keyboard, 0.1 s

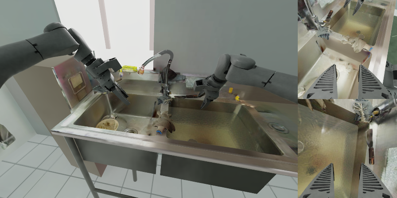R 337 404 658, 3 86 50, 4 -50 86, 79. L -118 323 555, 53 84 13, 25 0 -97, 68. Base. Camera 475, 0 50 86, 100 -1 0

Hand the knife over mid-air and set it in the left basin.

B 4 -3 0.1
